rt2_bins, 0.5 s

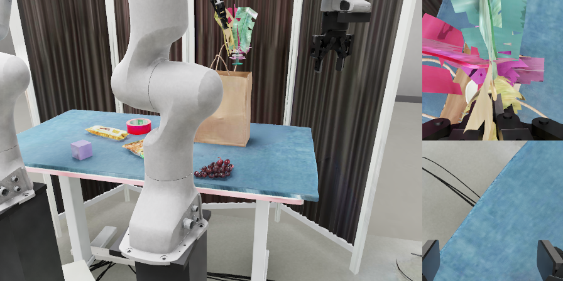R 418 -592 327, 0 1 -100, -65 76 1, 70. L 535 -245 442, 20 -32 -93, -93 -36 -7, 2. Camera -652 -537 504, 89 26 -37, 28 -96 0

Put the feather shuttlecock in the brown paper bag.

0 128 128 128 128 128 128 44 140 134 121 129 127 118 255
